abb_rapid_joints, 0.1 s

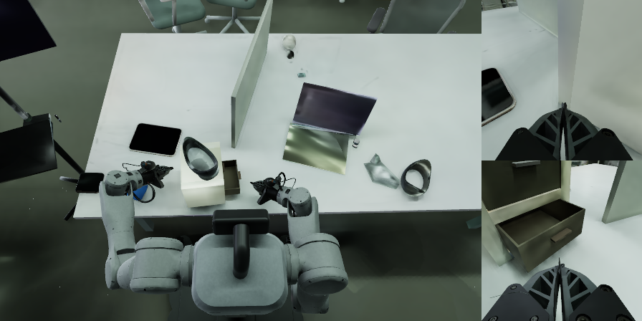R joints -103 -83 94 -109 -19 22 60, 404 -70 83, 54 67 -51, 78 -63 0, 0. L joints 87 -58 -103 -79 -2 14 -68, 473 287 96, 56 -64 -52, -75 -67 1, 0. Camera -129 16 1231, 49 -3 -87, -2 -100 2
T_ROB_R: MoveAbsJ [-103.4,-83.3,94.0,-109.1,-19.5,22.2,59.7], vmax, fine, tool0;
T_ROB_R: g_MoveTo 0.0;
T_ROB_L: MoveAbsJ [87.1,-58.1,-102.8,-79.3,-1.9,13.8,-68.4], vmax, fine, tool0;
T_ROB_L: g_MoveTo 0.0;

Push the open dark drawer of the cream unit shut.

T_ROB_R: MoveAbsJ [-103.3,-83.5,93.1,-108.5,-19.9,21.6,59.5], vmax, fine, tool0;
T_ROB_L: MoveAbsJ [86.4,-58.4,-101.6,-78.0,-1.9,11.9,-68.6], vmax, fine, tool0;
